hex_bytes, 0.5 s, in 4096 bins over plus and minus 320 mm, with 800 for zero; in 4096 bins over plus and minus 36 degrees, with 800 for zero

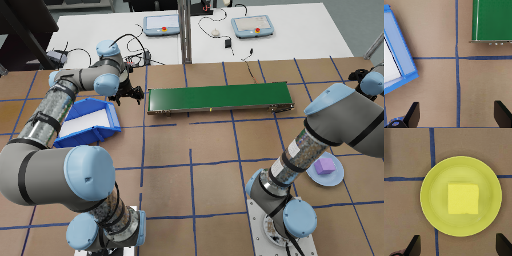R 730 928 650, 0 100 0, 100 0 5, 88. L -305 853 639, 0 100 0, 100 0 6, 87. Camera 1096, -2 86 51, 100 2 0

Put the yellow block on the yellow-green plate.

65D71B62D80080080000D800800800800800800013
